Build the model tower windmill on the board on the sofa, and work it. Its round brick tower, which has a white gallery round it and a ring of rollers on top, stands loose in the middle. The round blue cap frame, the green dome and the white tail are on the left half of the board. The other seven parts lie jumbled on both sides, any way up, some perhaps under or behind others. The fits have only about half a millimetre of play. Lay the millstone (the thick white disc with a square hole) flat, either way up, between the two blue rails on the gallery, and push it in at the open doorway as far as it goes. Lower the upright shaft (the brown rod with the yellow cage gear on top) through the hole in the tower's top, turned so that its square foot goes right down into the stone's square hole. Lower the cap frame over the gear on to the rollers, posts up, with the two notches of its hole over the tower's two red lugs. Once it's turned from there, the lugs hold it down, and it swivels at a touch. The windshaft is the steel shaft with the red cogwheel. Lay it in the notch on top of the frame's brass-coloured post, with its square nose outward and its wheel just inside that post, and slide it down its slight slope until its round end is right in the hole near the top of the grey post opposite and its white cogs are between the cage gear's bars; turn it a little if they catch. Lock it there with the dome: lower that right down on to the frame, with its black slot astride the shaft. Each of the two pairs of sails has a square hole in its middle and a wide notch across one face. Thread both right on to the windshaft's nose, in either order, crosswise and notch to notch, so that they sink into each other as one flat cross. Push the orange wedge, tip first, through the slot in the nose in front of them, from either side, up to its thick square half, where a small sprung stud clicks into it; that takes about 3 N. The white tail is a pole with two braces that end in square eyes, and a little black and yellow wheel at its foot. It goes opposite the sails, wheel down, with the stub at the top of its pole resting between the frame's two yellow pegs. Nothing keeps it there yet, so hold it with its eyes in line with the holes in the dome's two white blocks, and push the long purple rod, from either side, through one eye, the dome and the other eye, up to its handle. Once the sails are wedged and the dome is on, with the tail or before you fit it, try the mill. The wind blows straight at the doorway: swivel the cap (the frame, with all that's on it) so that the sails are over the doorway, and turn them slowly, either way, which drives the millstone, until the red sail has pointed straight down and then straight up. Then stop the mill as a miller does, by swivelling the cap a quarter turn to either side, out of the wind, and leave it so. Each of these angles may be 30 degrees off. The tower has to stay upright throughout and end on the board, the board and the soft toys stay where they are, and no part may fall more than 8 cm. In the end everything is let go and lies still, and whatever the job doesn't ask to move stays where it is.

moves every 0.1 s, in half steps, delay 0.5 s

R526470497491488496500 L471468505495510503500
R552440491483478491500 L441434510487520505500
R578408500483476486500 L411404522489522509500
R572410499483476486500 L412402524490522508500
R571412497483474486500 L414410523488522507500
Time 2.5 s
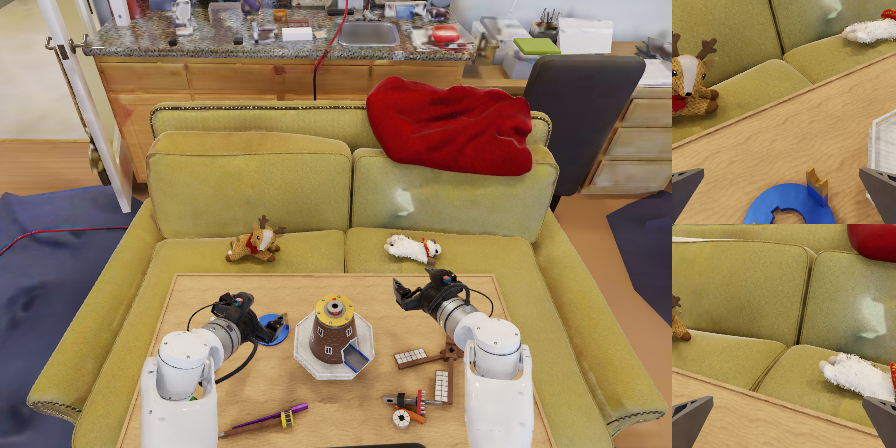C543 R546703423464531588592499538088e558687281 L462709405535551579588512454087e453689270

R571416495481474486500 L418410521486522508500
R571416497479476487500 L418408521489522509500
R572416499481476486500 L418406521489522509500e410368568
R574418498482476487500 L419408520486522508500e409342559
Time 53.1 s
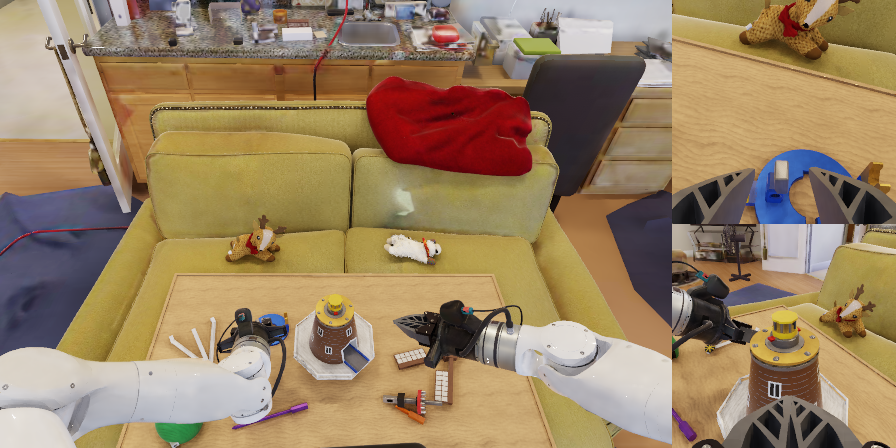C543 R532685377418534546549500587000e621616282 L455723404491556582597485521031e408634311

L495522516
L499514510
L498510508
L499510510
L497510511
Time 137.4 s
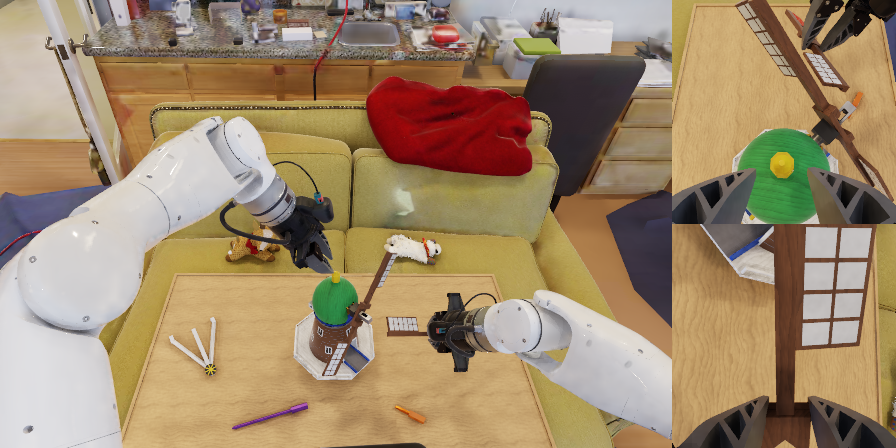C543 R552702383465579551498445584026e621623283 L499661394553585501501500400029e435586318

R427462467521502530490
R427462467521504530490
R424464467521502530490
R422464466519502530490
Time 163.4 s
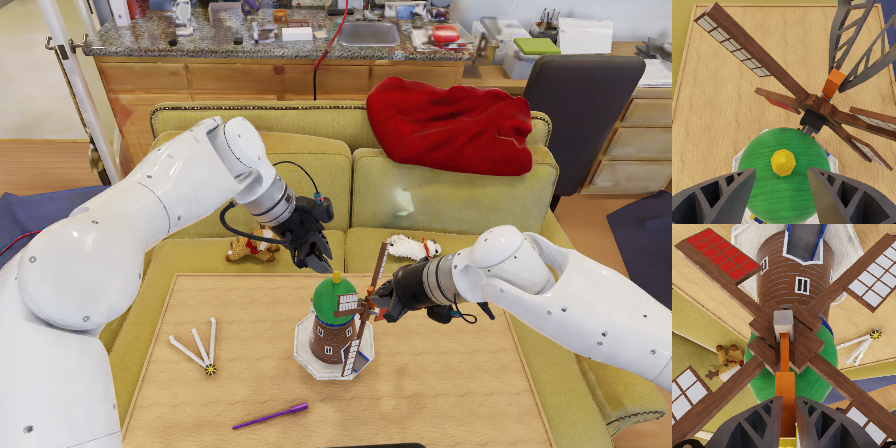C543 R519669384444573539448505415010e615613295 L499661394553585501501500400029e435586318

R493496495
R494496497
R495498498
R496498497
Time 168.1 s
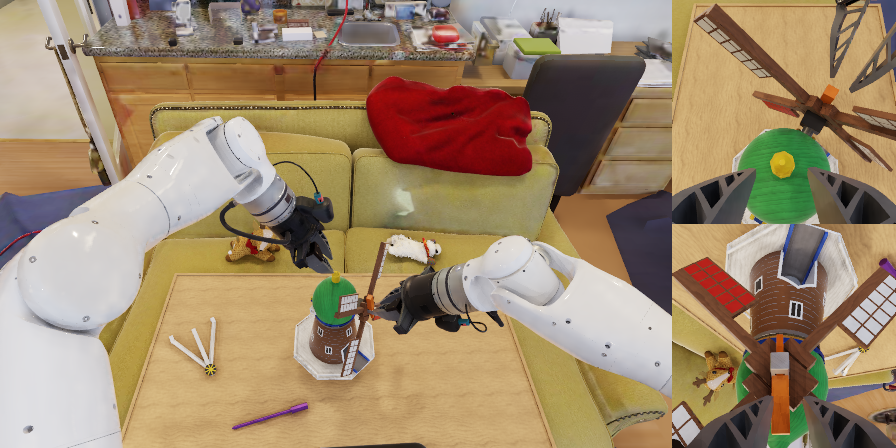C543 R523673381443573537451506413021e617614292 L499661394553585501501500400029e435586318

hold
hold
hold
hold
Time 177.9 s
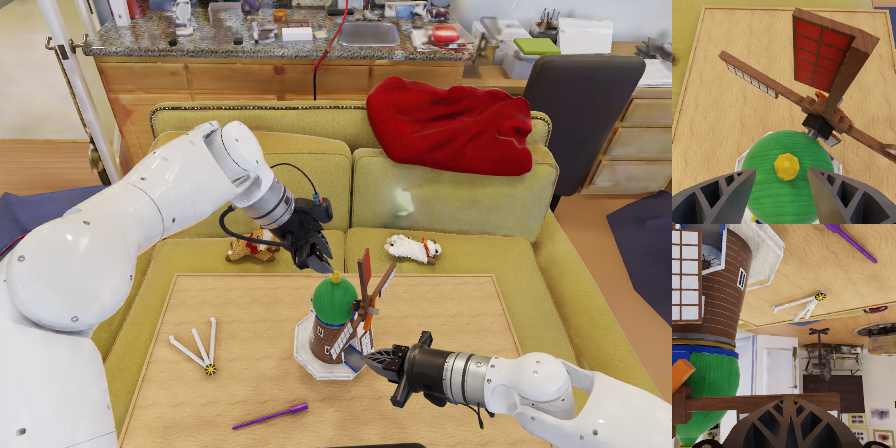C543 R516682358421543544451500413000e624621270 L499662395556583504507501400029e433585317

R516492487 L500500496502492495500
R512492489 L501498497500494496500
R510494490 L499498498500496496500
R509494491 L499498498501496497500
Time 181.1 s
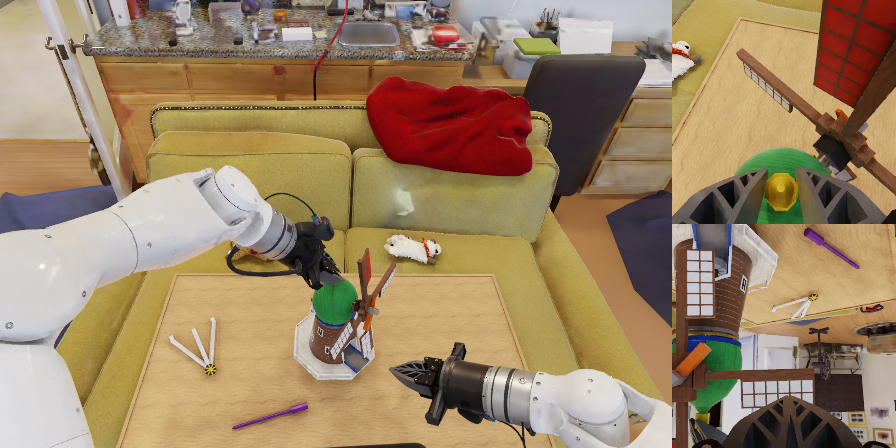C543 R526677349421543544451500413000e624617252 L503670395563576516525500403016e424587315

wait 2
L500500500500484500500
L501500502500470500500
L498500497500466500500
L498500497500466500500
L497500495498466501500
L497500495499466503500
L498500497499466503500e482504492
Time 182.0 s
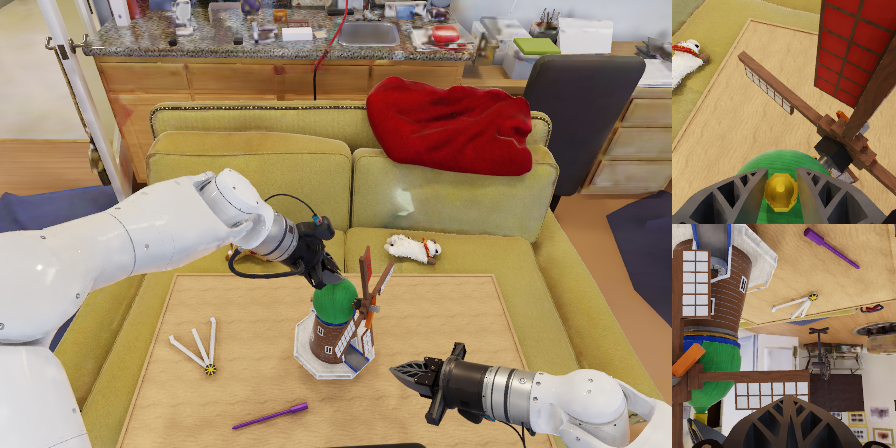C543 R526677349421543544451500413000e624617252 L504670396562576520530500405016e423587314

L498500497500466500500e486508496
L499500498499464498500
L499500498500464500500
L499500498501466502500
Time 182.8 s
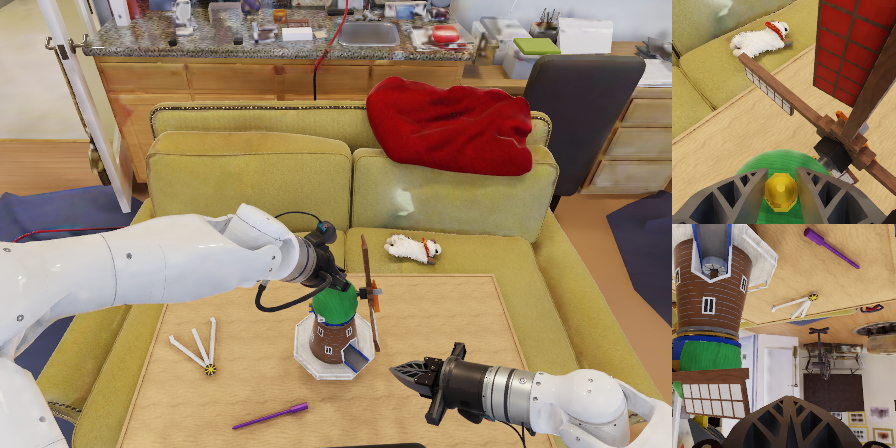C543 R526677349421543544451500413000e624617252 L503670396543576549576499435016e417584309

L502500499500466500500
L502500499500466500500
L503498501500466500500
L503498501500466500500
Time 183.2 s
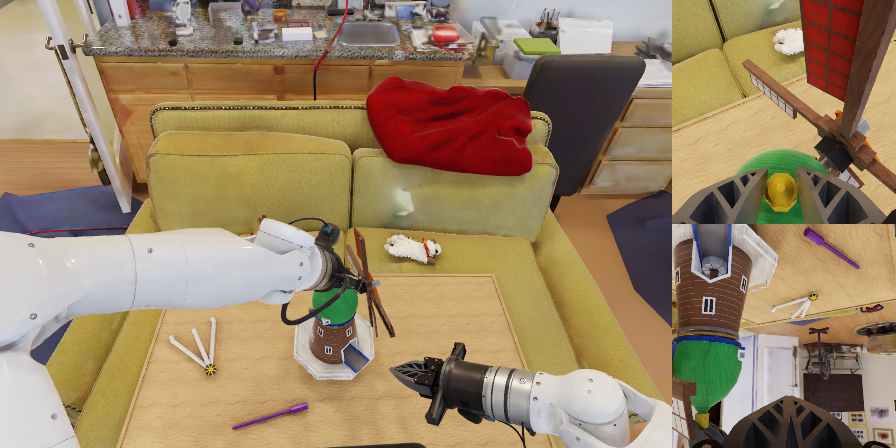C543 R526677349421543544451500413000e624617252 L502670396528576559590500457016e422583311

L503498501500466500500e538524527
L503498501500480500500e518524520
L503500501499494498500
hold
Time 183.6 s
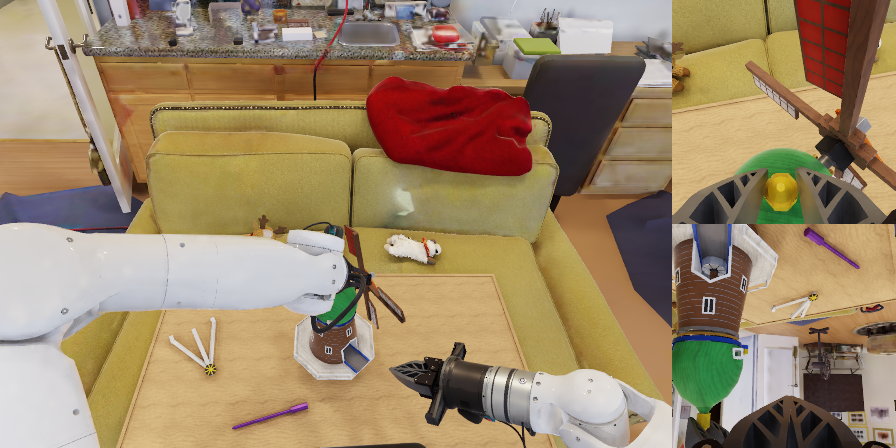C543 R526677349421543544451500413000e624617252 L502670396512576564598500482016e429583315

hold
hold
hold
hold
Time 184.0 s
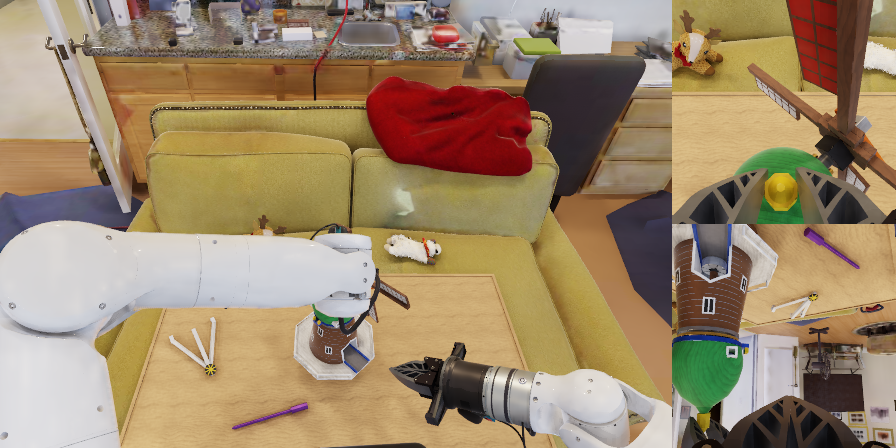C543 R526677349421543544451500413000e624617252 L501670396500576565600500500016e435586318

hold
L501498502502500499516
L501500502500500500516
L500500500501500502510
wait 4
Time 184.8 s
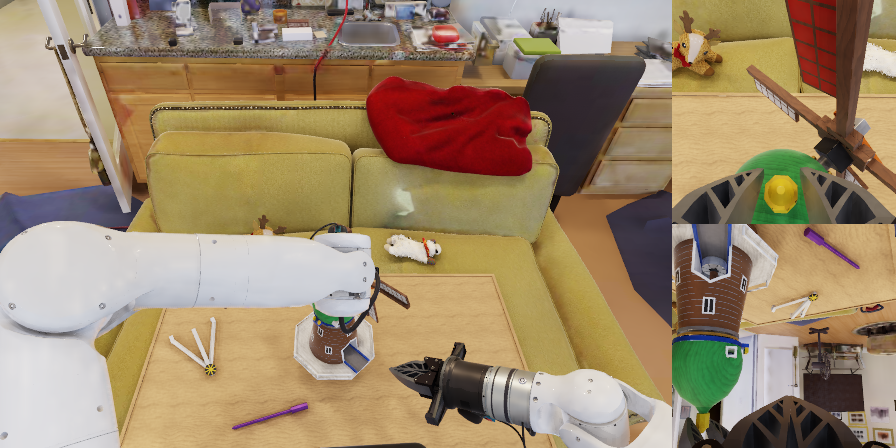C543 R526677349421543544451500413000e624617252 L502670396500576565600499501025e435586318

L500482488
L499464478
L501450472e475498491
L501448472e471504493
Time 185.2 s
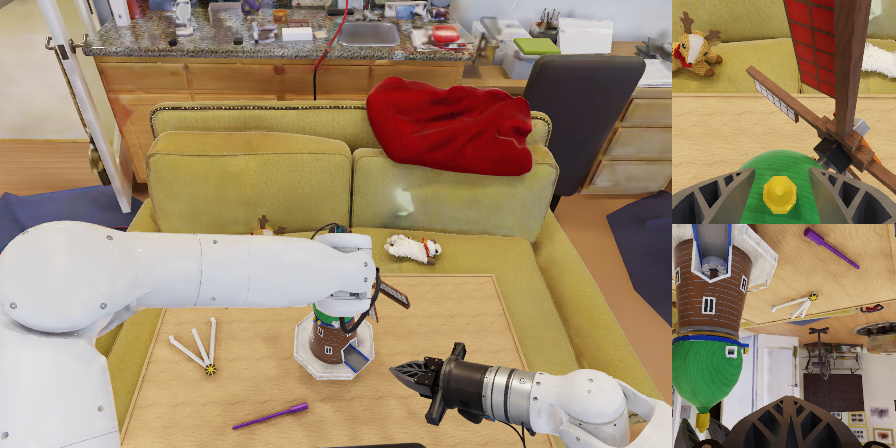C543 R526677349421543544451500413000e624617252 L502670396500576565600500500031e434586318

L505474481
L505492493
hold
hold
R476516490500494491517 L469504501495494498500
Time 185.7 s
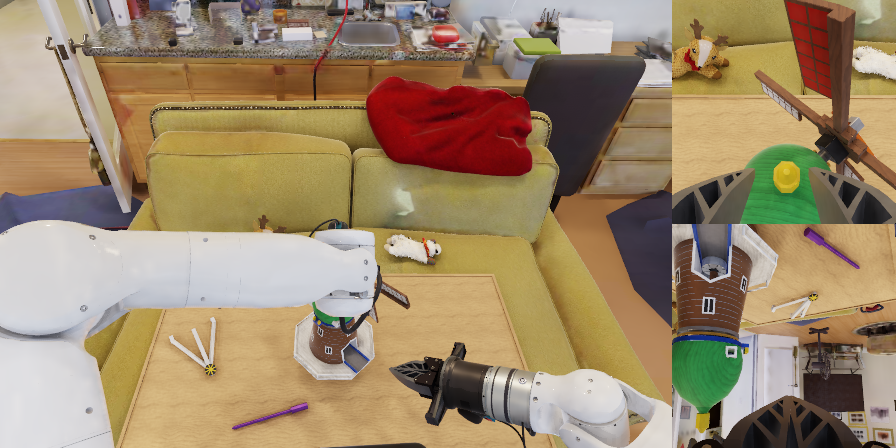C543 R526677349421543544451500413000e624617252 L501664393499576566600501501031e433584317

R451530482497488483517 L439506502491488496500
R434532475499482482513 L423506506491484496500
R459518484501488490500 L451506502495490498500e467524498
R467518491499490489510 L454516503496492500500e469530501
R464528493497488483510 L449530499492490498500
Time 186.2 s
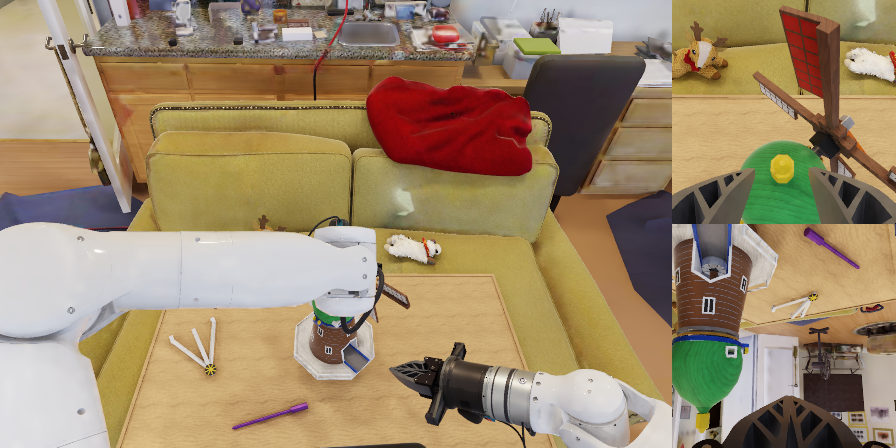C543 R526677349422544544451500413002e624617253 L501661390500576565600500501031e430585316

R451528490500484479506 L432536501489486497500
R469516494500490488500 L455524502493492499500
R469514494501488490509 L458528503495492498500
R466526496499486482509 L452538504494490497500
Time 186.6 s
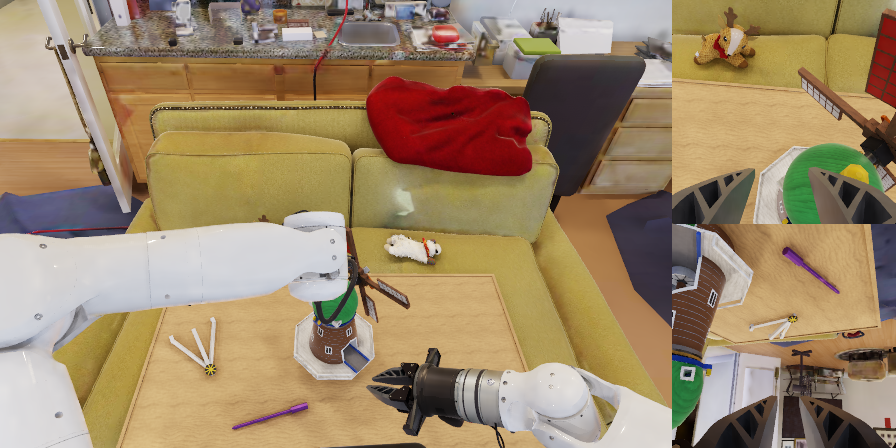C543 R517683346423553536459504409019e624619262 L489662391495579561600498509031e423588314

R456530495500484479505 L437550503492488498500e468538495
R472514499501490490500 L463532503495492498500e478530498
R481516504499490489500 L466536501495492498500
R482524508499488482500 L460544502495492498500
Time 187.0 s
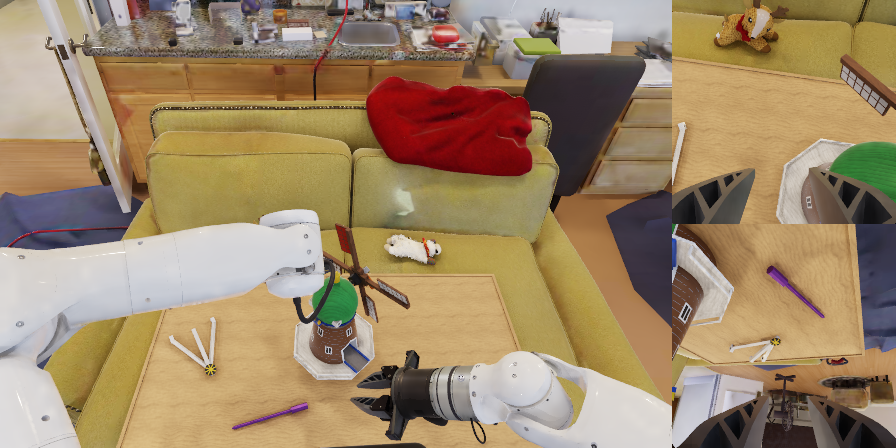C543 R510688344427562529468507406028e623621272 L479667391493582557599498516031e417592313

R473524508501484481500 L445560503492490498500
R482514505500490488500 L464540502495492498500
R485518510500490488500 L464538502496492500500
R483528514497488483500 L458546503495492498500
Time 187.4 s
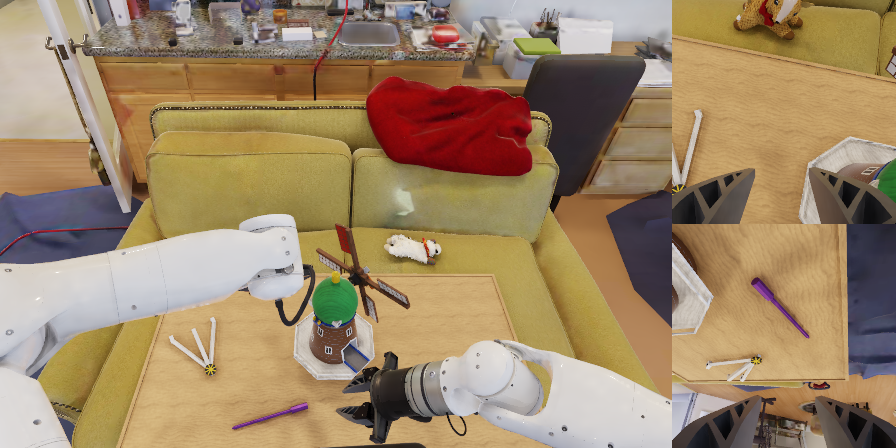C543 R504693343431569523476509403034e621622283 L471674392490584553598498522031e413596313

R476532515498484480500e456512568 L444560502492488498500e477538492
R485520510500490488500e472510541 L462540501495492498500e484530495
R483520511499492489500 L466538501495494498500
R483532514497488483500 L459544504496492497500
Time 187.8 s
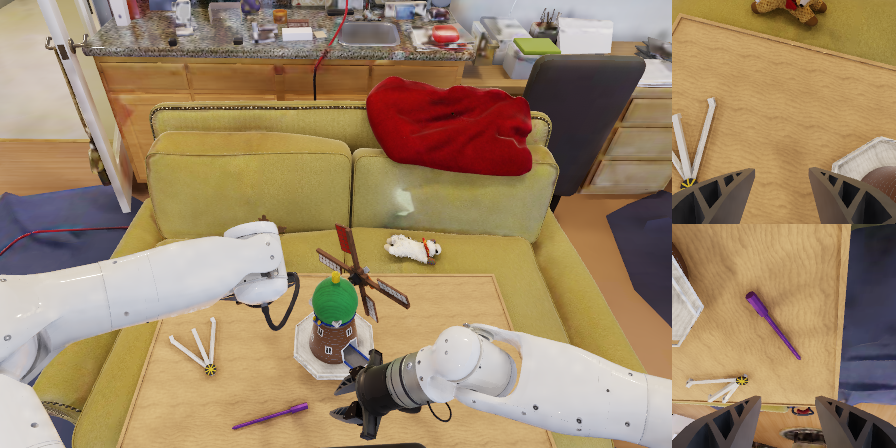C543 R500698344439577516486510401034e615623295 L463683392488586549596497527031e410600312

R477538517500484479500 L444558502495488498500
R486524512499490487500 L462540498495492498500
R486524512499490487500 L464538502495492498500
R487534518499488482500 L456546504495492498500
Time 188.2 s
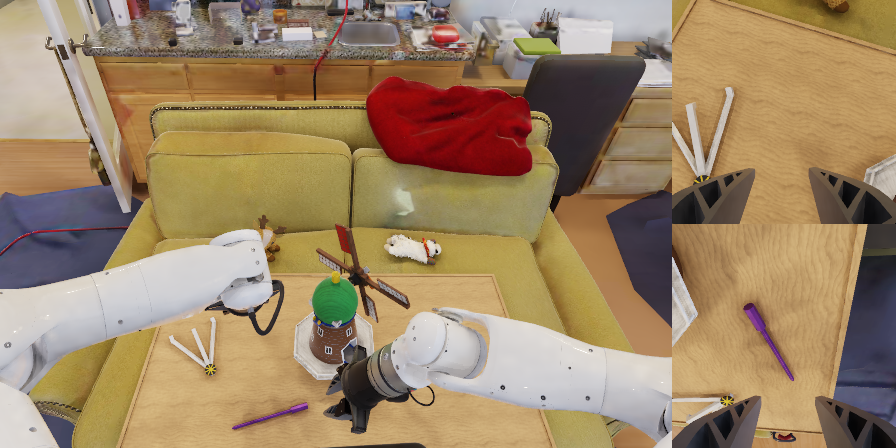C543 R497702346445583511495510401034e610624304 L455691392486588545595498533031e407605311

R481540520498486480500 L443560500493490499500
R490526515499492487500e450478534 L462540498495492498500e494528497
R489528517499490487500e445474533 L465538499495492498500e494528497
R489536525499486482500 L458546503495492498500
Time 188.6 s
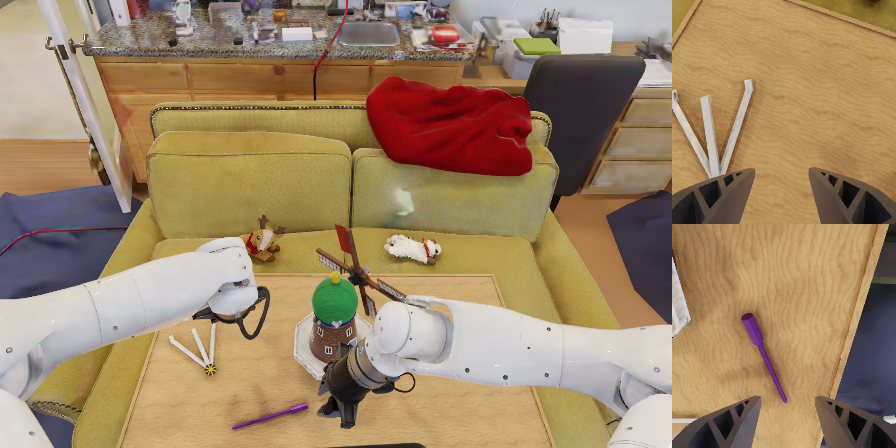C543 R493709349455589505505509401034e599623315 L447699393485590542593498538031e405609310

R486540528500486479500 L448554501493490499500
R493528520499492487500 L463540500495492498500
R494524517499494489500 L472532499496494497500
R495524516499494489500 L475530500497496499500
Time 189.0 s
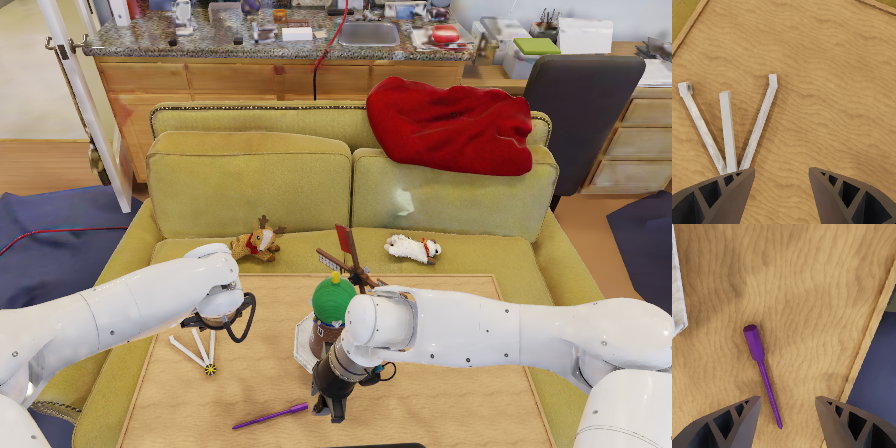C543 R490715352465593501514506401034e588621323 L439708393484591538590498543031e404613309

R492522514501492490500 L472530499496494500500
R495518512501494493500 L477524499
R498514508501496493500 L484520500
R500512509501496493500e472490507 L486518499497498499500
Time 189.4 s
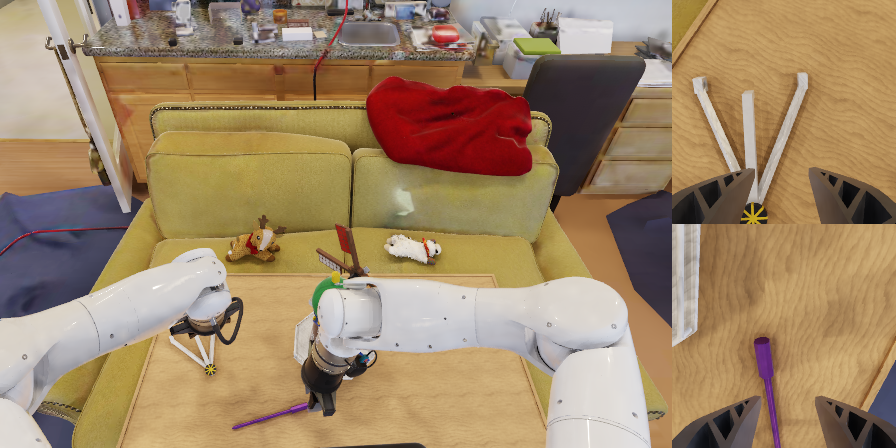C543 R487721356475597497522503403034e576619329 L432716394483593534588499547031e404617309

R498512505500496496500e473490506 L486516499
R500510509500496496500 L487512501498496501500
R499510507 L490514499
R499510507500498496500 L488514500
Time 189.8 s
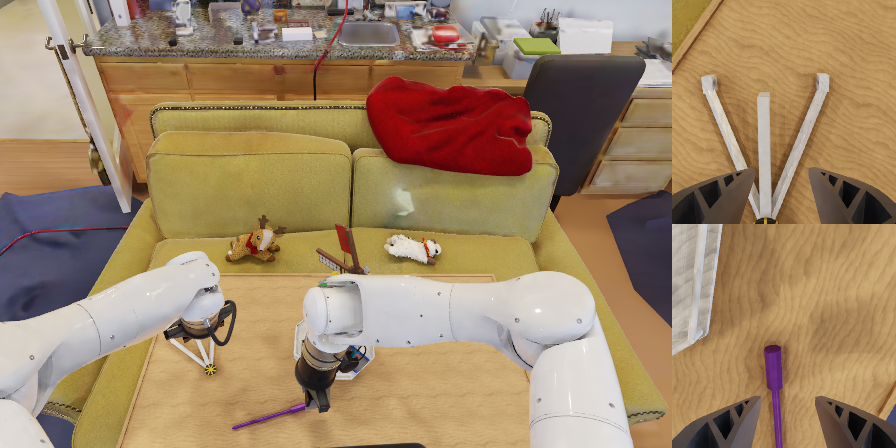C543 R486724358481598496527502404034e568619331 L427721394483593532587499550031e404619310

R502508503 L491510500499498498500
R503506501 L496504500
R502504499
R502504499
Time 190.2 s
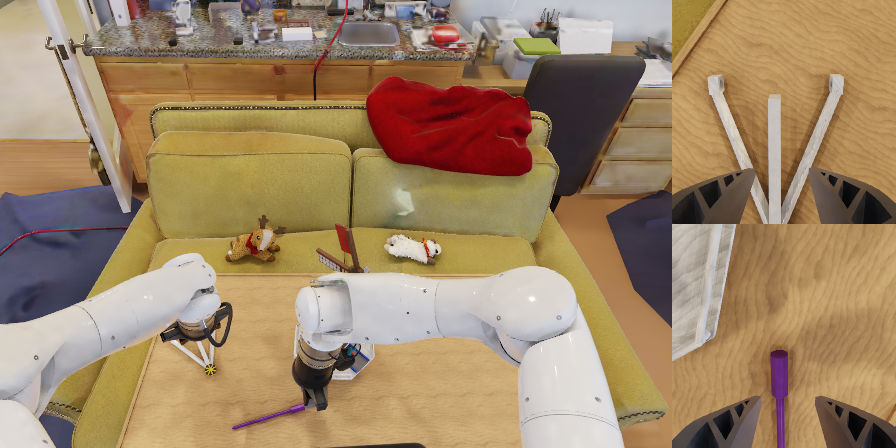C543 R485726360484599495529500404034e563618332 L425723394482594530586500551031e404620310

hold
hold
hold
hold
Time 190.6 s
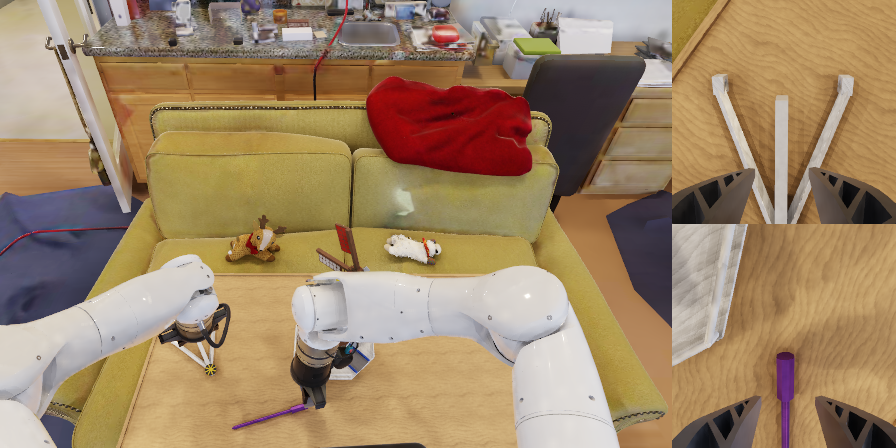C543 R485727360485599495530500405034e561618333 L424724394482594530585500552031e404620310

R497518499 L497518504
R497534499 L495534507
R496538497 L494538506
R497530499 L495532503
R497518499 L497520502
R497514499 L497516502
R498514501 L497516502
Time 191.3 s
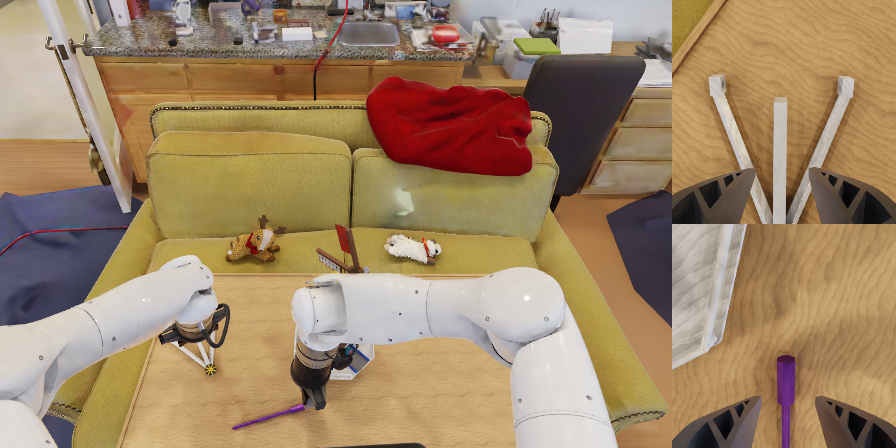C543 R484729360485599495530500405034e561619333 L423726395483594530585499552031e405621310

R498516501 L497516502
R498516501 L498516501
R497516499 L498516501
R497514499 L498516501
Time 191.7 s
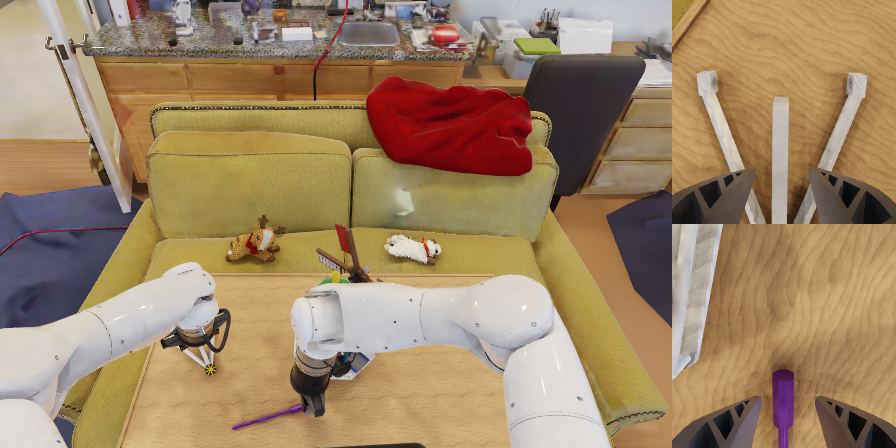C543 R484735360486599495530500405034e559623333 L423731396483594530585499552031e406624312

R498508501500498500465 L498510501498502501469
R498502501502498499465 L500504500498502501469
R501500502502500499479 L498500501501500502483
R500500500500500500488 L500500500501500502492
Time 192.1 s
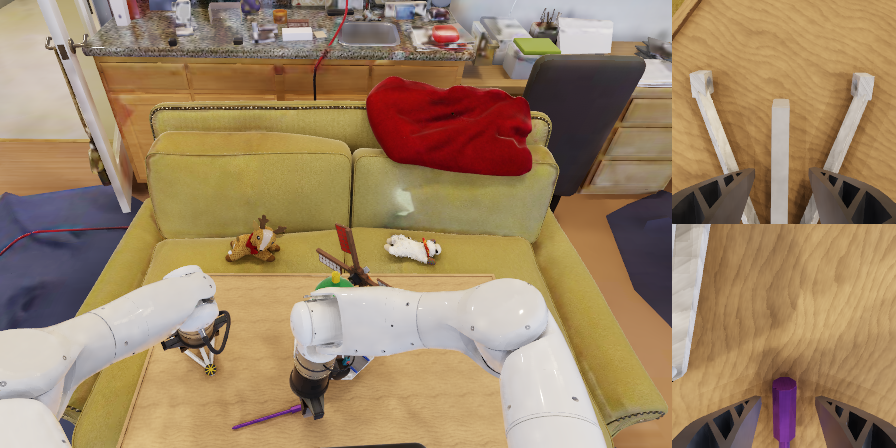C543 R484737360485599495530500405034e558624333 L422734396483594530585499552031e407625312

R500500500500500500488 L500502500500500500492
R500500500500500500488 L499502498498500501492
hold
hold
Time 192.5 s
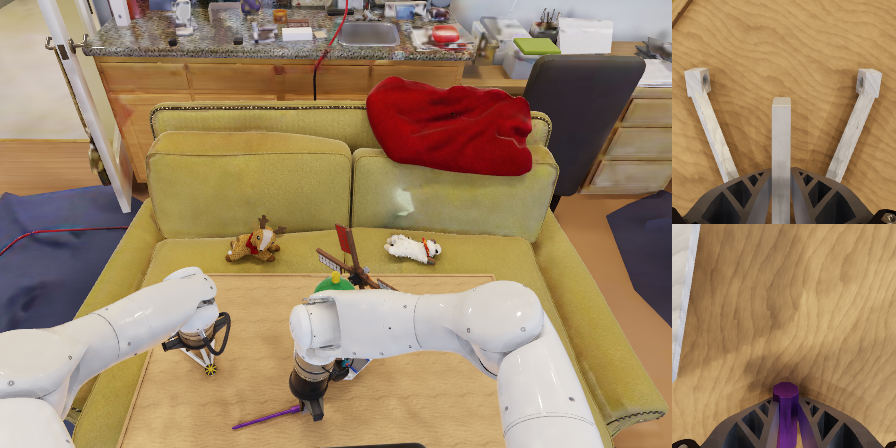C543 R483739360486599495531500405012e557625333 L422736397483594529585499552009e408626313

hold
hold
R513456499502506499490 L507456496506506499492
R524412498503512498490 L513412495511512499492
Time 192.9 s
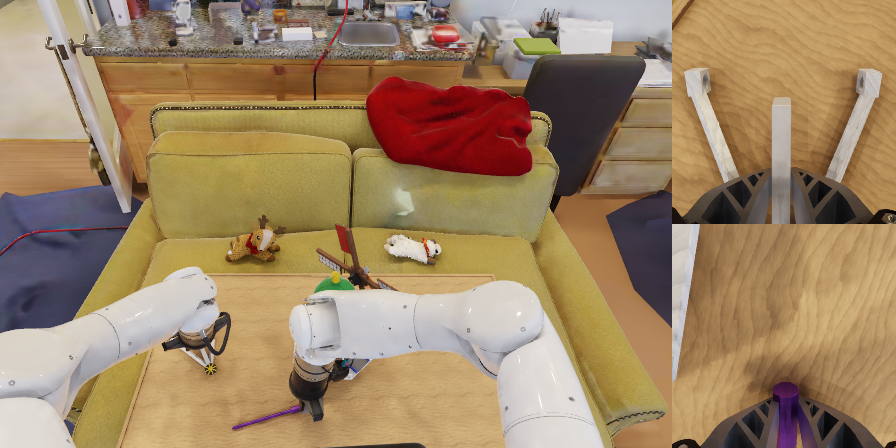C543 R483739360486599495531500405012e557625333 L422736397483594529585500552009e408626313

R539414501509520500490 L522420499520518498492
R551444497513526499490 L532452500525522495492
R543474487506520499490 L528484489516518496492
R541474487506520499490e545478486 L524484489517516497492
R552470491511526499490e554476482 L531478494521520497492
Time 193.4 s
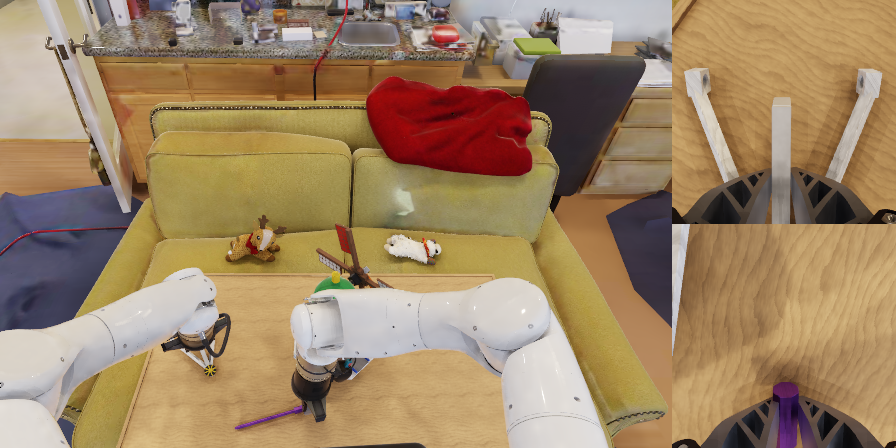C543 R486735359487599496528499404012e560623332 L423732395483594531587499550009e406624311

R549478493508520498490 L524486489514516497492e473508464
R545478491508520498490 L524484489516518496492e475510463
R552470491511526499490e532450480 L531482490520522496492
R547476490508518498490 L525490488514516497492
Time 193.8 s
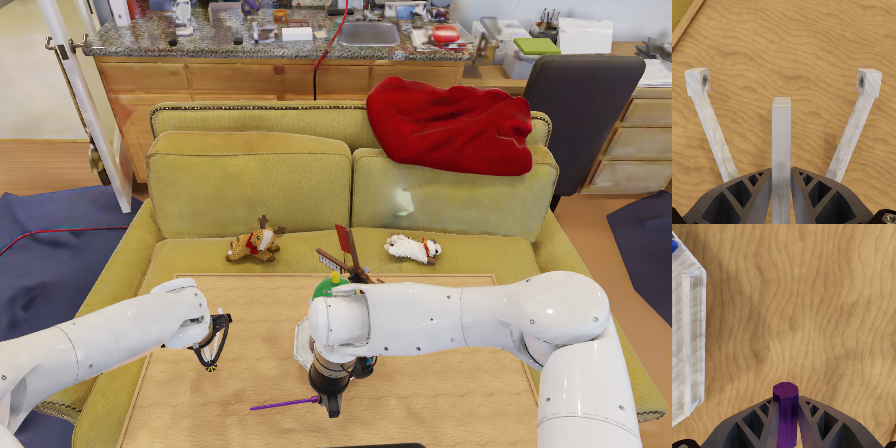C543 R495725358489599505512506401012e573617330 L427724394489589545592492537009e398620303

R550474495509522495490 L524488486517518497492
R555470492510530497490 L533480489523524496492
R563466490512534498490 L536484478523526496492
R563464490512534498490 L537484480525526495492
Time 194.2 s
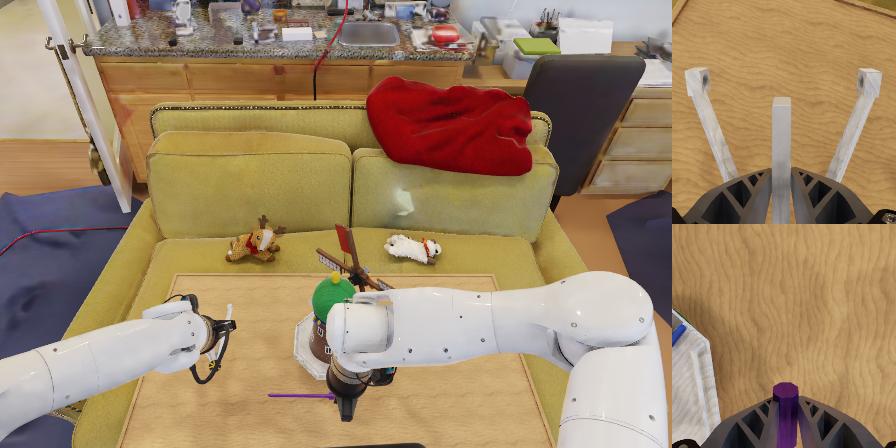C543 R505720357492599513495513401012e582613327 L432720393498582557596486523009e392621296

R552466487512534500490e519450473 L538482481525526495492
R544466492513534502490e503434477 L537484480523526496492
R550464495512534498490 L544482480523526496492
R544464494512534498490 L547482478523526496492
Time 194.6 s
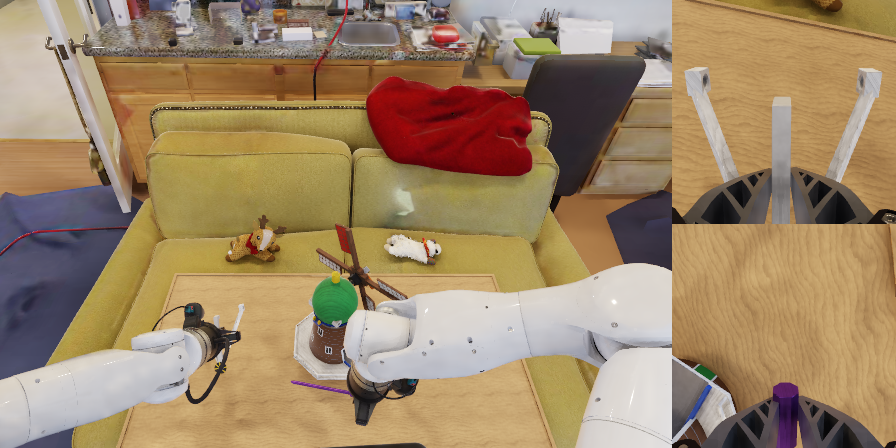C543 R515715356497598520479519404012e587606323 L437717391507574567598483508009e389621290

R542466493512534500490 L552482478525528495492
R542466493512534500490 L552482478525526495492e497518486
R518450492502522508490e520466466 L548486480521522497492e500518491
R493434488493508513490 L546486484519520496492
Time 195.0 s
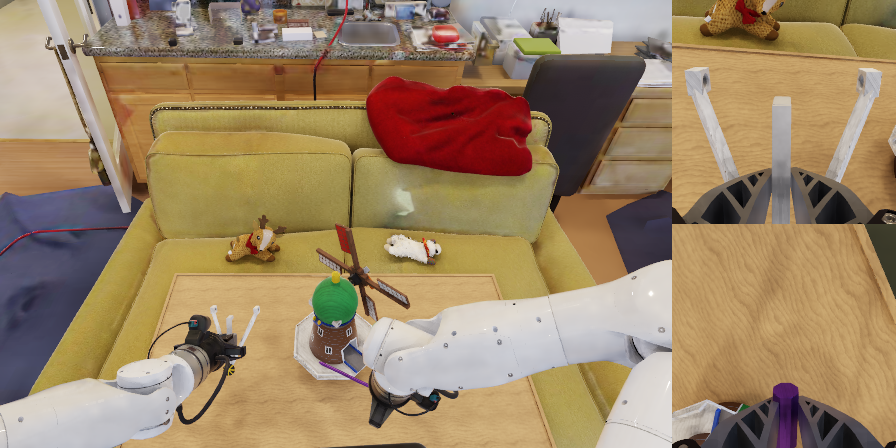C543 R527708354504596529453528416012e592597317 L446713388525559577597482483009e385622282

R486432499496504514490 L540486489517518497492
R489460504500502509490 L548482487520520498492
R495486503 L558480481522524499492
R497498499 L566480479524528498492
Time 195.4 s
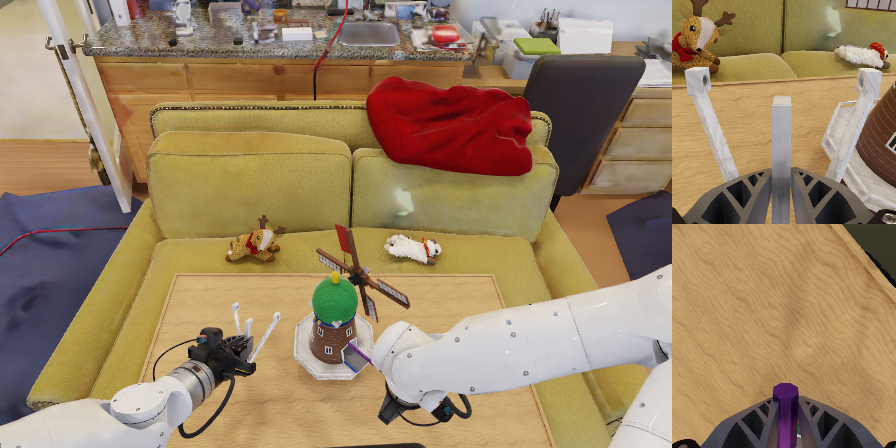C543 R535701352511594533435532431012e594591313 L457709384541544580591484462009e385625280

L564480480525528495492
Re491482496 L561486491519522496492
Re489478497 L554494502513516499492
L546490509513512499492e514524522
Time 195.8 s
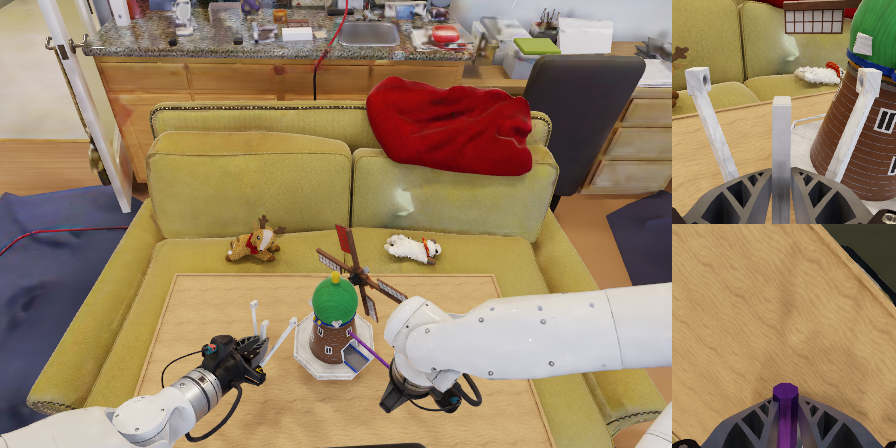C543 R534692351507595531431526433012e598587307 L467705381553531578584489447009e386627281

L535488510511508499492e512522514
L522492506506506499492
L518494508
L513496516
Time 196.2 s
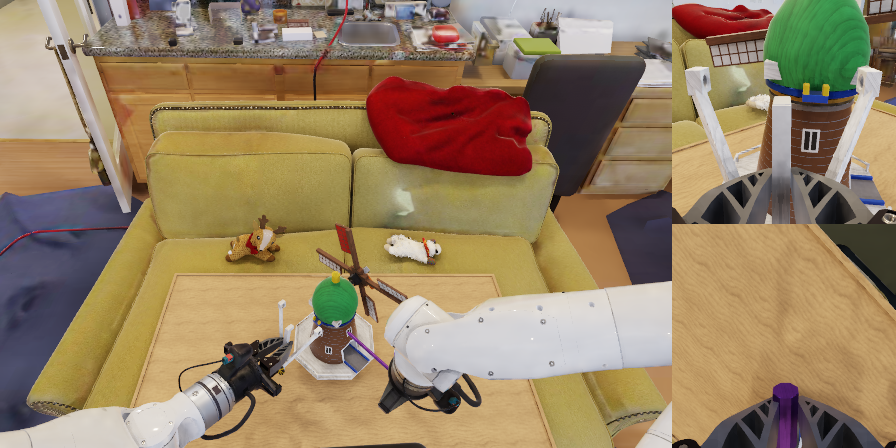C543 R533692350506595530431526433012e598586306 L479701378567519572573496432009e388630286

Re487480498 L514496517
Re486480496 L511496517
L510496515
L510496515
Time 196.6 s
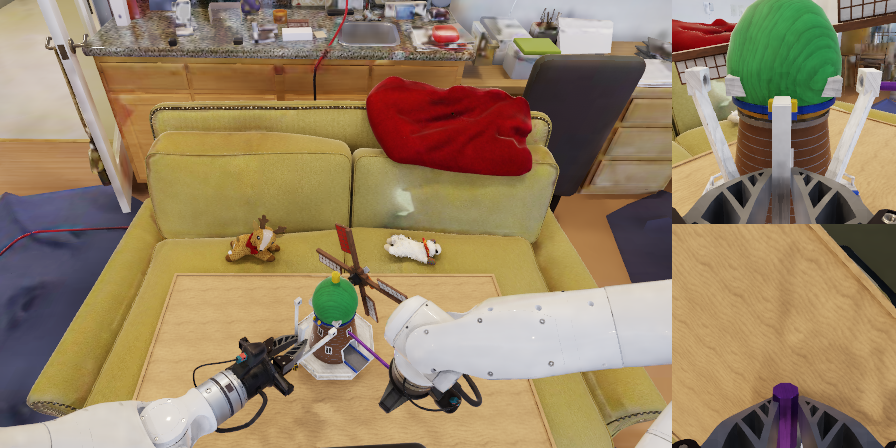C543 R534692351506595531431526433012e597584306 L486701379571515569569500428009e390634290

L510496513
L505496509
L501496506
L498496505
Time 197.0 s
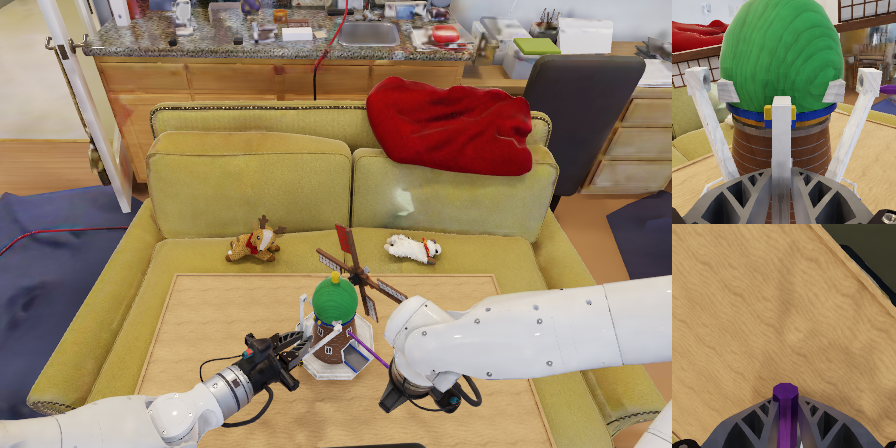C543 R534692351506595531431526433012e596582306 L488701381571515568569500428009e392634292

L500496504
L500496504
L501496502
hold
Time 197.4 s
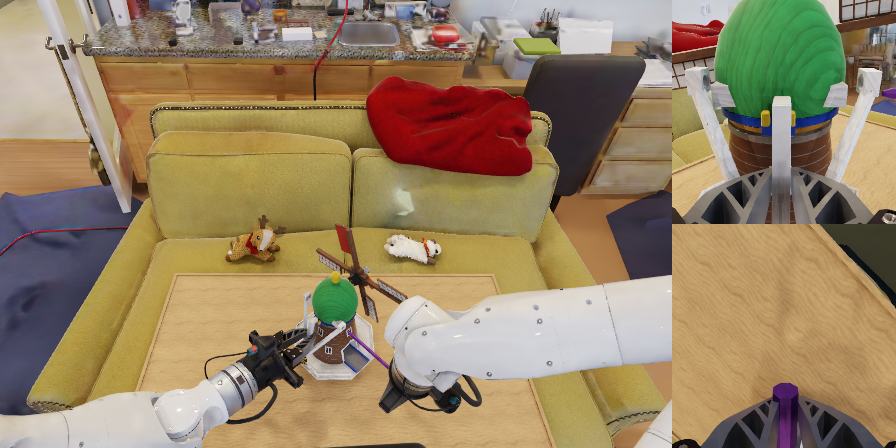C543 R534692351506595530431526433012e596582306 L490701382571514568569500428009e393635293

hold
L502500503500498500492
L506504506
L507504501
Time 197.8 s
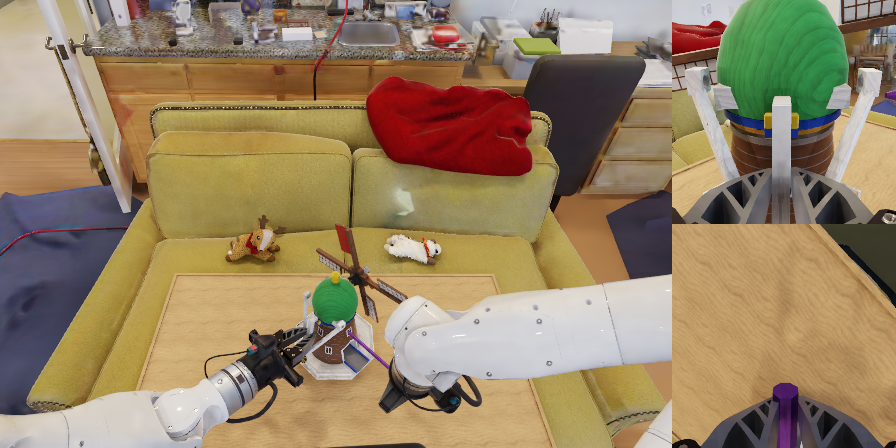C543 R534692351506595531431526433012e596582306 L490700383571514569569501428009e393635294

hold
hold
hold
hold
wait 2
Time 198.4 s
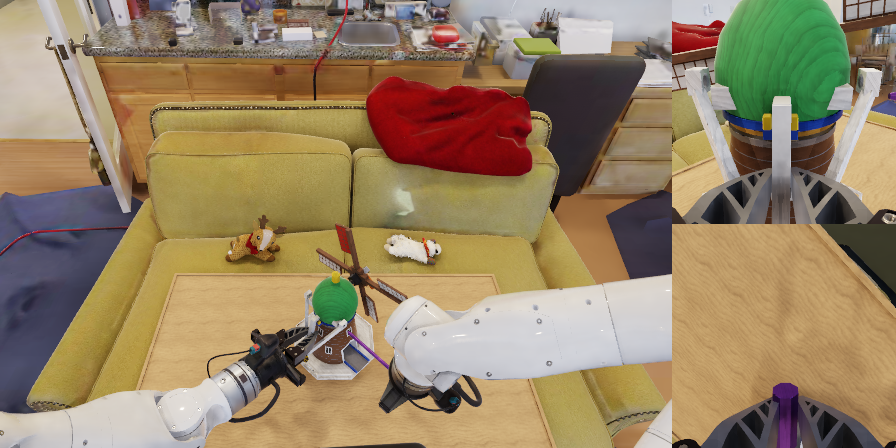C543 R534692351506595531431526433012e596582306 L491701383571514569570501428009e394635294

L500504500
L500508500
L500510500
L500512500497500499492
L500508500
L502504499
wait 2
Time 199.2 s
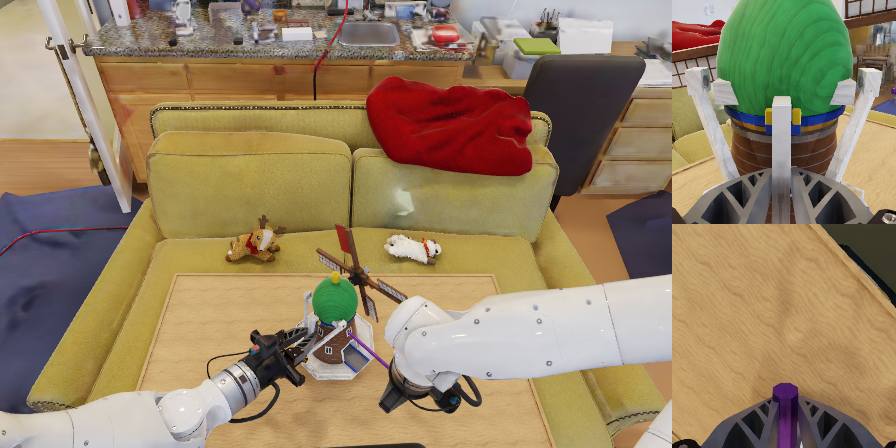C543 R534692351506595531431526433012e596582306 L490701384571514569570501429009e394636294

R495500503
R490500506
R486500508498500501490
R487498505
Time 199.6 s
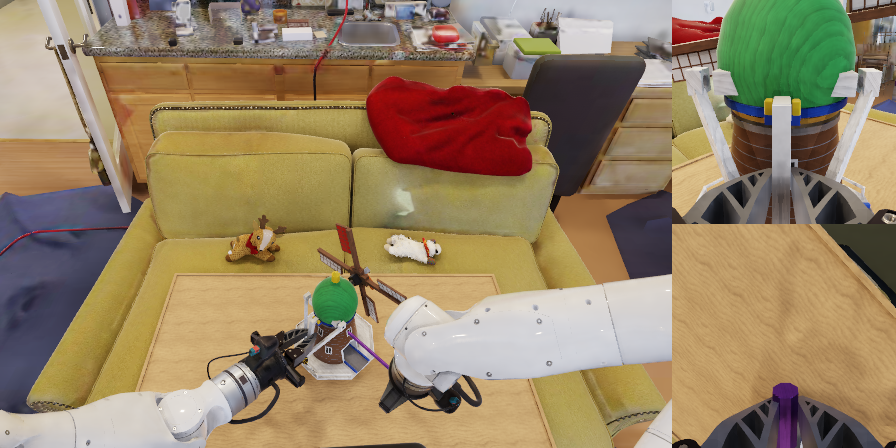C543 R534692351506595531431526433012e596582306 L490703384571515569570500429009e394636295

R495498503
hold
Re495492498
Re495492498
hold
